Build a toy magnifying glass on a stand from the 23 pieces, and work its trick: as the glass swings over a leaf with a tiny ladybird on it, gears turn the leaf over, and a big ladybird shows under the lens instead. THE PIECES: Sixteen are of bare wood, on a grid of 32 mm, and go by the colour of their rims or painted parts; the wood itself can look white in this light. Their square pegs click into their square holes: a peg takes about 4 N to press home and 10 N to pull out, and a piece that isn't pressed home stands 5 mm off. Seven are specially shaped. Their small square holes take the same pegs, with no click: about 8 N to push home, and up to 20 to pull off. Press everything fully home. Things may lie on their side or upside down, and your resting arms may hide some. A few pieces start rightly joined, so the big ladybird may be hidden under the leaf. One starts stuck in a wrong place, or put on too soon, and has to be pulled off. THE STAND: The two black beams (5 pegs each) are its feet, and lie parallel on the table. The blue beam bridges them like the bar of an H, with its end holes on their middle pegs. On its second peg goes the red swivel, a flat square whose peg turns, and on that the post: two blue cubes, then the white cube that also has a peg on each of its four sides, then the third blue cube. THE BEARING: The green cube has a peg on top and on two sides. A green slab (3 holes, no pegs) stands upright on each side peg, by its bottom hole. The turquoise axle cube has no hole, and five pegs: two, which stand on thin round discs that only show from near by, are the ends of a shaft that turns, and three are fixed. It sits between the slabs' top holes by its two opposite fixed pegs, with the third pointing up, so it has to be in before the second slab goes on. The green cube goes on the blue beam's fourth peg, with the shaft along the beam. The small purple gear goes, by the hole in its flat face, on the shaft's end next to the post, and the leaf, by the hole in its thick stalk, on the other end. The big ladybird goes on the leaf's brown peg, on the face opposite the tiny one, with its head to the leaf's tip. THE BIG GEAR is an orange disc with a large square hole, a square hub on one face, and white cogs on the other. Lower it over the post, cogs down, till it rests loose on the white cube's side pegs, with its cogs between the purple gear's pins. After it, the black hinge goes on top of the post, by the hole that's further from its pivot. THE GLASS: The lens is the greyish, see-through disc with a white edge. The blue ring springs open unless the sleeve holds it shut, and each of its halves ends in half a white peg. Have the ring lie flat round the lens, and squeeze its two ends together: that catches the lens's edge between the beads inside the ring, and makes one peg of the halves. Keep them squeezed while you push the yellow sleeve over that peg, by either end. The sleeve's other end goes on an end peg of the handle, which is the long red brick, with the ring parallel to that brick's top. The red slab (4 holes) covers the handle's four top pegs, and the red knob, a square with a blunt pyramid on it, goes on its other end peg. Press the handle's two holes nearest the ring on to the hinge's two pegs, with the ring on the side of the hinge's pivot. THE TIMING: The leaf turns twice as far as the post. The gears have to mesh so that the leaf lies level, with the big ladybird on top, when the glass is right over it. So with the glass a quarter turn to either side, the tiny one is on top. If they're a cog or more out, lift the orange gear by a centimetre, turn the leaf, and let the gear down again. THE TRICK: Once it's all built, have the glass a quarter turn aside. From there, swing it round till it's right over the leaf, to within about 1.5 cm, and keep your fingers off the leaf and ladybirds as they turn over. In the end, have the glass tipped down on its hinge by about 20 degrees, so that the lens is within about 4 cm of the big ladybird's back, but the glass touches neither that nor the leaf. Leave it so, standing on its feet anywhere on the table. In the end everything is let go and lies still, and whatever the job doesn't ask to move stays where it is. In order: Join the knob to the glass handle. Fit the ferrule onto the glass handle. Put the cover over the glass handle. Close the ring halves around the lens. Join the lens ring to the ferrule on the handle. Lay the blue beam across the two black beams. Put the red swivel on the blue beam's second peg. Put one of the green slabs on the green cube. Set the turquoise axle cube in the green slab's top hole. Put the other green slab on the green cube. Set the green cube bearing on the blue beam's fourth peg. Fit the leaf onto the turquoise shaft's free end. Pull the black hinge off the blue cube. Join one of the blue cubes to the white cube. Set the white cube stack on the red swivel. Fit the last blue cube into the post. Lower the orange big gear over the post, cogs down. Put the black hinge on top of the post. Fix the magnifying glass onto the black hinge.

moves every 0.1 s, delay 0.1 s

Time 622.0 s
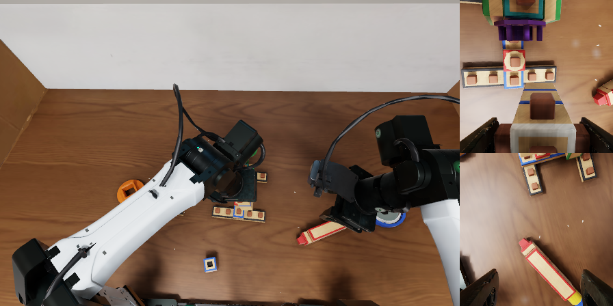C561 R548629288465592515540501592056 L506648302523596516597478491054

R505498499501502496500 L498508522511499520490
R505500500500502496500 L494510517509497513490
R504503501499502497500 L493510514508497508490
R504503502499502497500 L494506510506497504490
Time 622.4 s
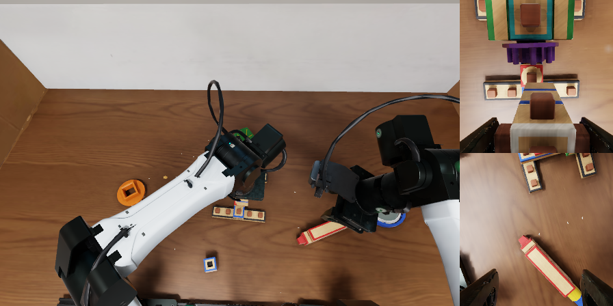C561 R549629287466593514540500592056 L506652306506597522599496488054

R504503501499502497500 L494506506504497504490
R504502500499502497500 L494506503503497504490
R504501500500502497500 L494506503503498503490
R504501500500502497500 L494506503503498503490
